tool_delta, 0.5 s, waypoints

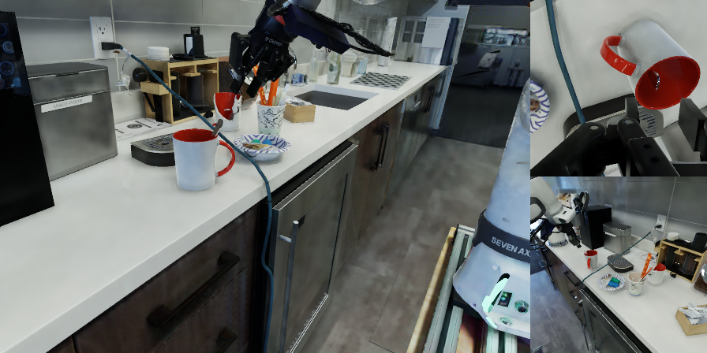R -32 126 694, -43 89 15, -75 -26 -60, 36. Camera 338, 2 40 91, 100 -6 0

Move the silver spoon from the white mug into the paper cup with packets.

R497513583500498505499
